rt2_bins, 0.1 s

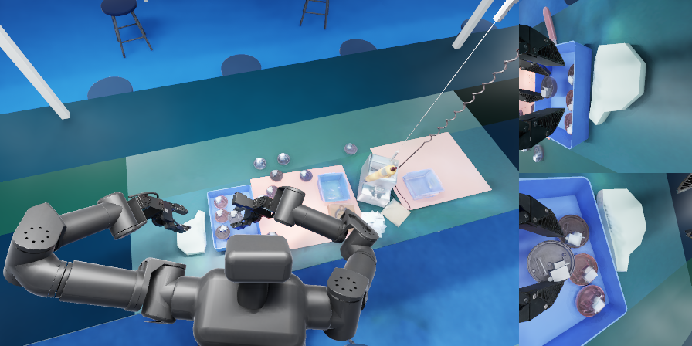R 372 108 79, 5 61 -79, 100 -7 1, 63. L 306 286 164, 17 -47 -86, 94 35 0, 61. Camera -90 -11 1272, 50 2 -87, 8 -100 2

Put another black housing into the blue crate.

0 128 128 121 128 128 128 131 128 128 128 128 128 128 113
